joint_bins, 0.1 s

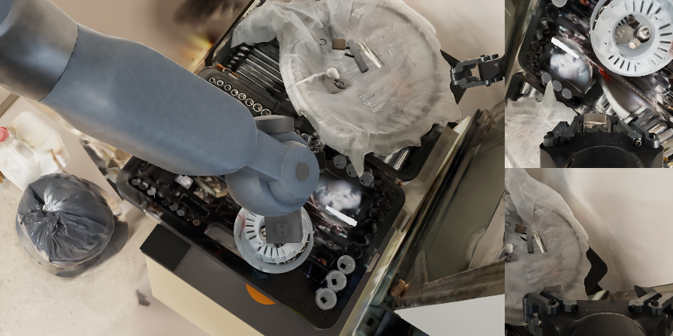R joints -102 -71 45 86 128 -28 3, 674 -265 231, 54 -8 -84, 43 -83 36, 103. L joints 127 75 -82 -109 -3 27 38, 492 -48 89, 48 -20 -85, -26 90 -35, 31. Camera 143 51 870, 36 -4 -93, 29 -95 15

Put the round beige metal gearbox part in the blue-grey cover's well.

128 128 128 128 128 128 128 255 128 132 129 120 139 133 135 51
